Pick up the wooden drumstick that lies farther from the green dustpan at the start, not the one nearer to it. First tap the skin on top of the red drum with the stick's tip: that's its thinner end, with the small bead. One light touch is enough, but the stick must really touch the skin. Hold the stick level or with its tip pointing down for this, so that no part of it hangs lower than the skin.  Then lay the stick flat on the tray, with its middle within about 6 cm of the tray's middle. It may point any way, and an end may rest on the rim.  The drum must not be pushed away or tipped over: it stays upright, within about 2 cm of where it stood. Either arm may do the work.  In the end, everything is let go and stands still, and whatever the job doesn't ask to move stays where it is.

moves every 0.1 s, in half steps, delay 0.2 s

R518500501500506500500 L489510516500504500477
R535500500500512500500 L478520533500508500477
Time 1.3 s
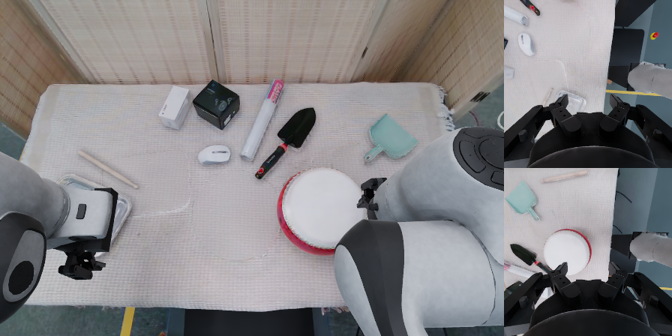C568 R553643275501600500504500400085e556558157 L427646270501600495504495400085e431557155

R561500499500522500500 L463534552500514500478
R582500495500528500500 L449550566498518500492
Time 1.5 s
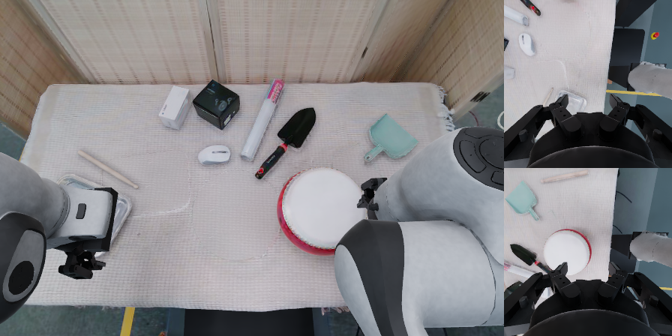C568 R554643275501600500503500400085e556558157 L427646271501600497503497400070e431557156

R584500495500528498500 L447552567496516503500
R584500491500526498500 L444556571494516503500
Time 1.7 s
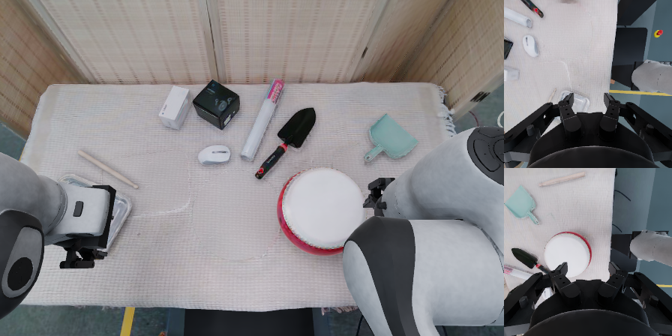C568 R558643275500600500497500400085e555558157 L425648275502600499500499400062e430556159

R577500488499526496500 L443556576494518503500
R577500486499526496500 L438556581495520505500
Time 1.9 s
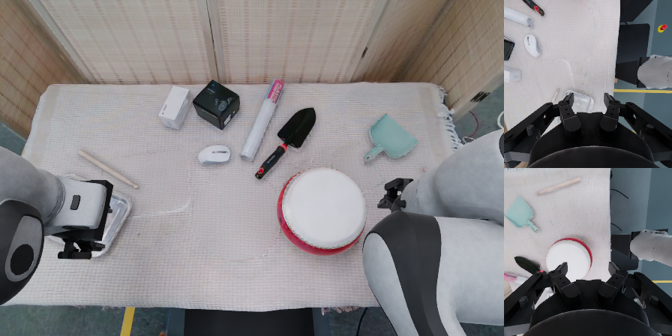C568 R564643275499600500490500400085e554558157 L422652279502600499497499400062e429554165

R561500489499520496500 L447546565495516505500
R562500484499522496500 L445546567495518505500
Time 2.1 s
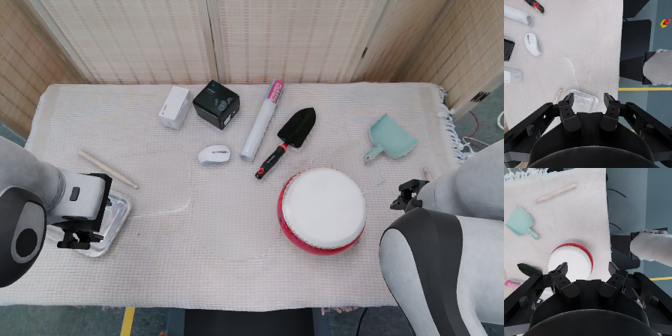C568 R569643274499600500484500401085e553558157 L418655284502600500492500400062e429552172

R566498482499522496500 L446548569495518505500
R573498478499526496500 L438552574497520505500
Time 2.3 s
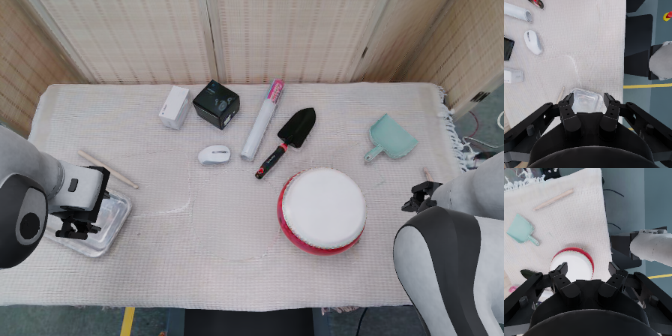C568 R573643273499600500479500402085e552558157 L415658288502600499489499401062e428551178

R560498481499520496500 L448546562495516505500
R561498477500522498500 L447550565495518505500
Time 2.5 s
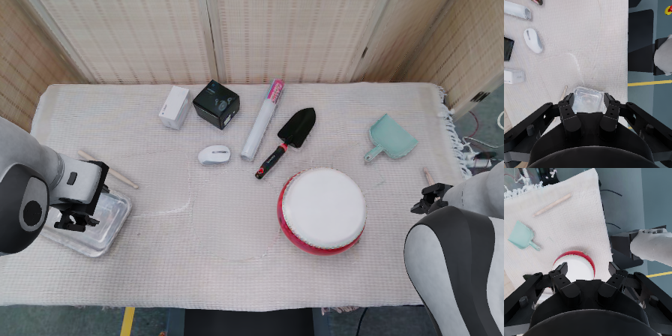C568 R578643272499600500474500404085e552558157 L412660293502600500485500401062e427550184

R562500474499522496500 L446552569496518503500
R569500469499524496500 L441554576496520503500
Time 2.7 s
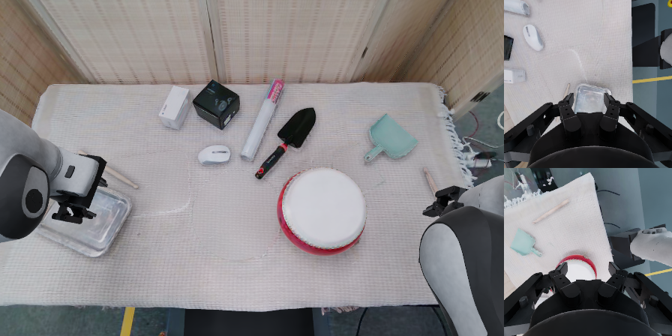C568 R582643271499600500469500405085e551558157 L409663297501600499482499402062e427550191

R558498473499520496500 L450548562496516503500
R548498475500518498500 L453550566496516501500
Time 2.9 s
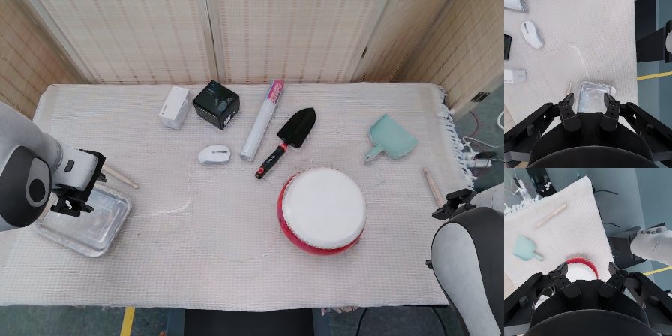C568 R586643269499600500464500407085e550558157 L405666302500600499477499403062e426550197

R541498478499516496500 L454554572498516500500
R538498477499514496500 L449556578500518498500
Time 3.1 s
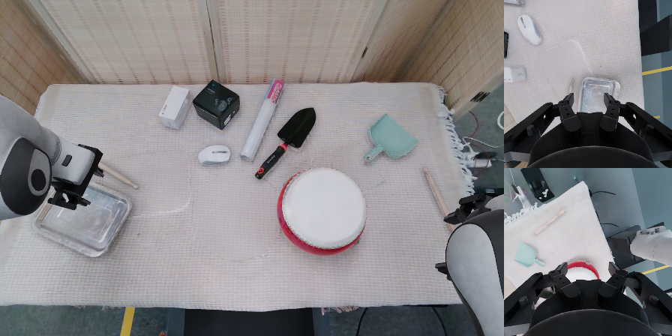C568 R590643268499600500460500408085e549558157 L402668306499600499474499404062e426551203

R531498480499512496500 L459550565500514498500
R523498483499508496500 L457554567498514498500
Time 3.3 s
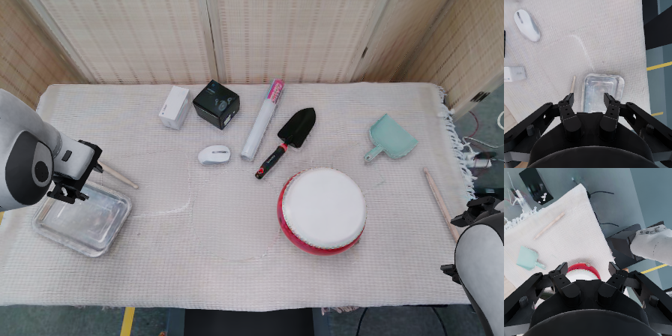C568 R592643267499600500457500410085e549558157 L399671310499600499469499405062e425552209

R516498487499506496500 L456558569499516496500
R512498490 L453562576499518496500
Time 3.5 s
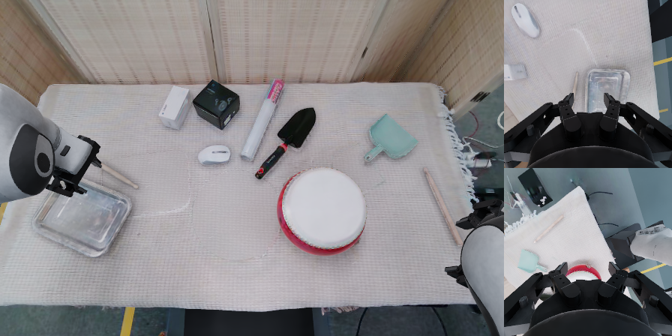C568 R593643266499600500455500411085e549558157 L396674314498600499466499406062e425554214

R510498490 L459556565499514496500
R510498490 L459562565500514498500
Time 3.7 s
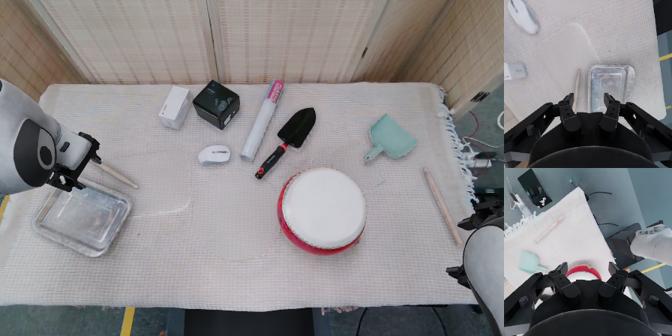C568 R593643266499600500454500411085e549558157 L393677319499600500462499408062e424556220

R510498490 L461568566500514498500
R510498490 L462572568500516498500
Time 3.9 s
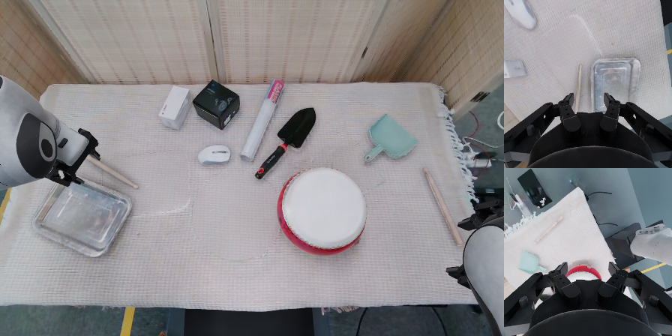C568 R593643266499600500454500411085e549558157 L390680322499600499459499409062e423558225

R508498490 L469564561499514496500
R504498491 L473564554501512496500
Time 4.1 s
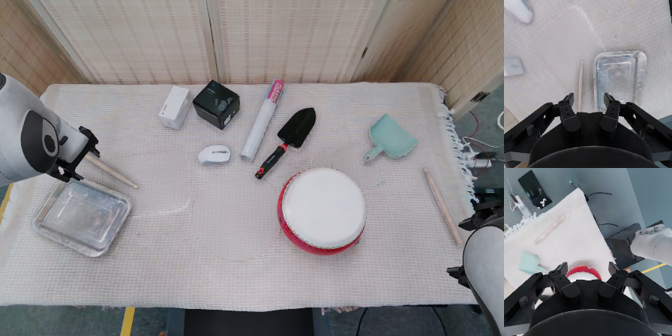C568 R594643266500600500454500411085e549558157 L387684326498600500456499410062e422561230

R501500494 L482560544501510496500
R499502494 L487556537501510496500
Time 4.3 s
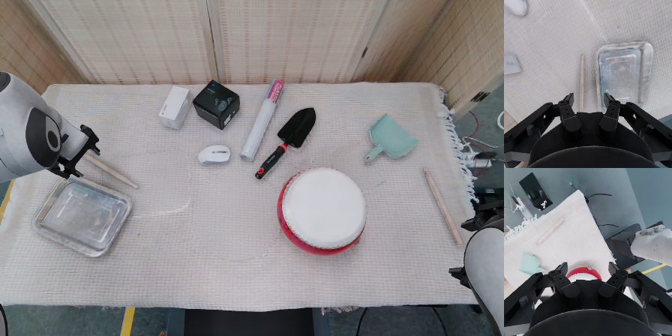C568 R595643266501600500453501412085e549558157 L385688330498600499453498412062e421564234

R497502494 L490550532501508496500
R497504494 L493544528501508496500
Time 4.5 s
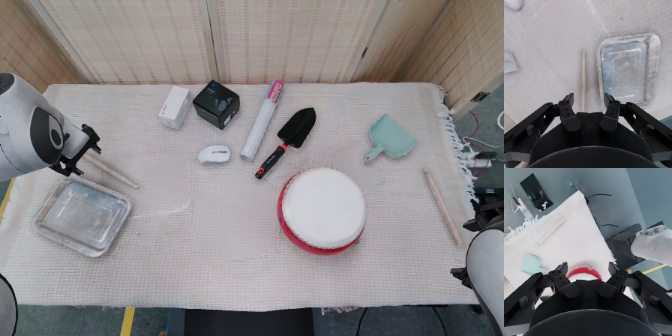C568 R595642266501600501453501412085e549558156 L383691331498600499451498413062e421566238

R497504494 L494540523501506496500
R497504494 L497536519501504496500
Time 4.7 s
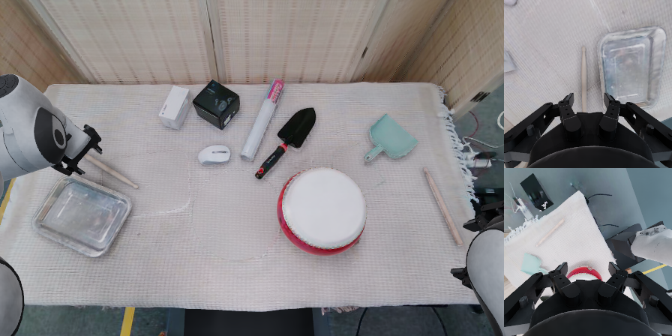C568 R595642266501600501453501412085e548558156 L382694333498600499450498414062e420568240

R497504494 L499536516
R497504494 L501534514
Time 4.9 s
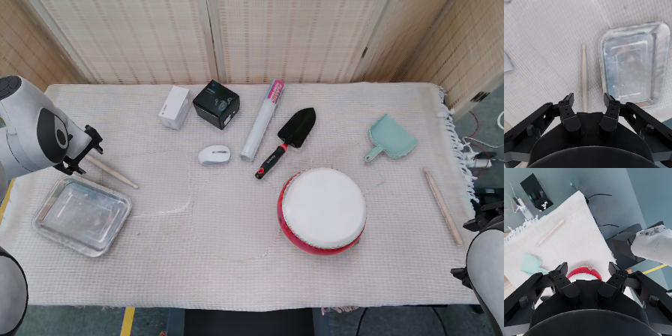C568 R595642266501600501453501412085e548558156 L382696333498600499449498414062e420569241

R497504494 L501536514
R497504494 L502532512
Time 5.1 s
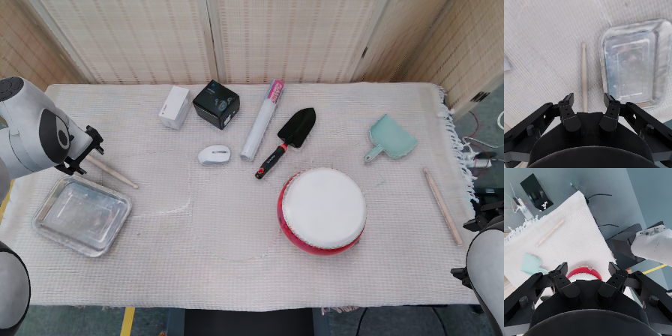C568 R595642266501600500453501412085e548558156 L382697334498600499449498414062e420569242

R497502496 L502526512
L502520512
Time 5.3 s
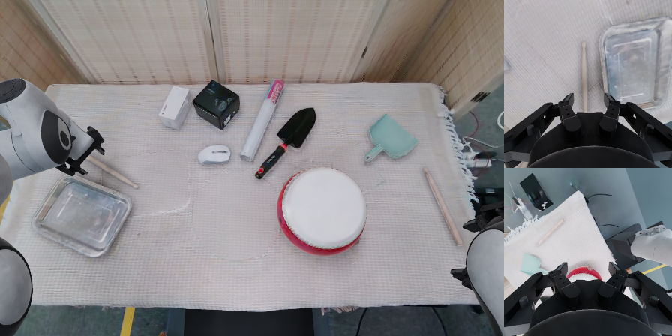C568 R595642265501600500453500412085e548558156 L382698334498600499449498414062e419570242

L500516512
L500516512
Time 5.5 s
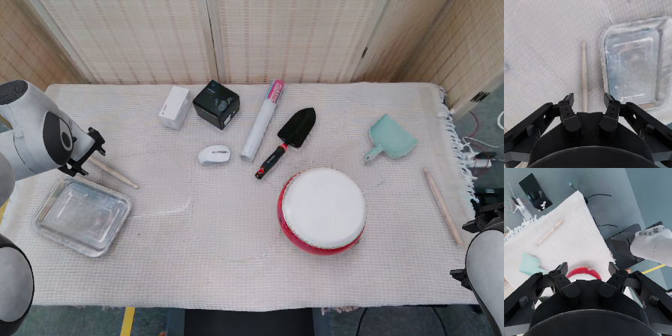C568 R595643265501600500453500412085e548558156 L382699334498600499449498414062e419570243

L500514510
L499514508
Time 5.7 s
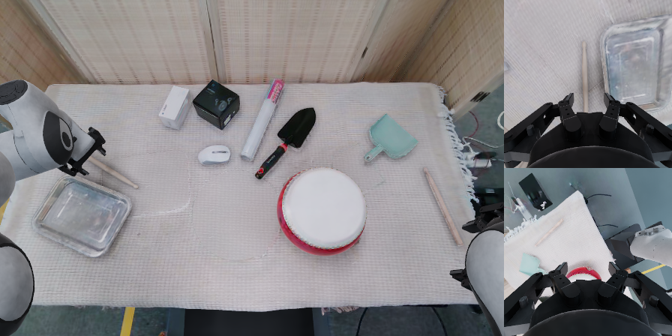C568 R595643265501600500453500412085e548558156 L382699334498600499448499414062e419571243

L501512508
L501512508
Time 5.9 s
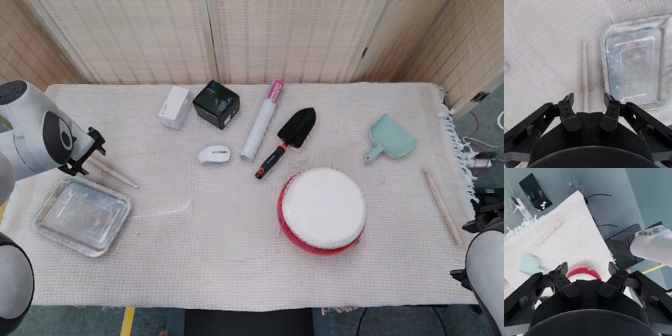C568 R595643265501600500453500412085e548558156 L382699334498600499448499414062e419571243

L501512508
L501512506
L501512506
L501512506
L501512506
L501512506
L501510506
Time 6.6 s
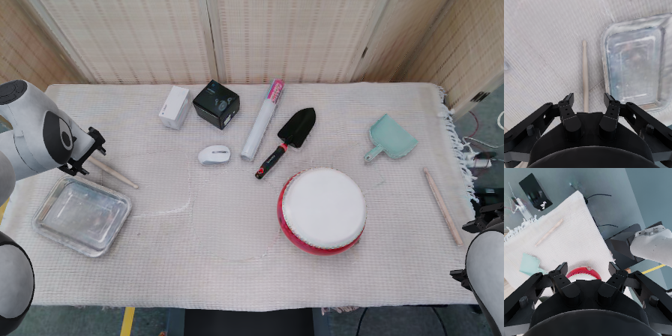C568 R595643265501600500453500412085e548558156 L382700335499600500448499414062e419571244

L501508504
L501504504
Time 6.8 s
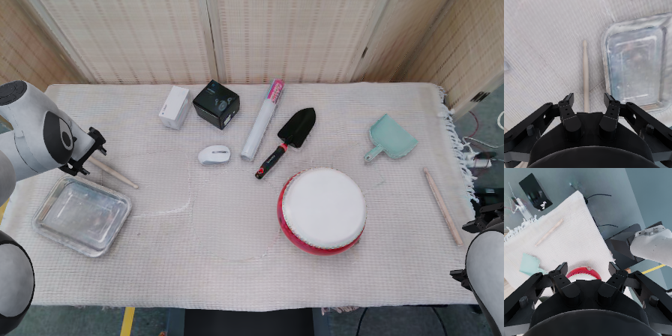C568 R595643265501600500453500412085e548558156 L382700335499600500448499415062e418571244

hold
hold
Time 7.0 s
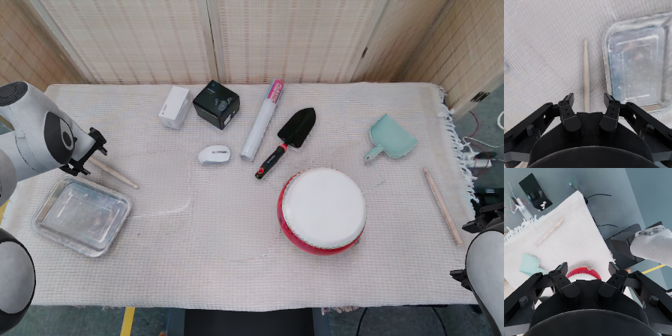C568 R595643265501600500453500412085e548558156 L382701335500600500448500415062e418572244

L500496500
L500496500
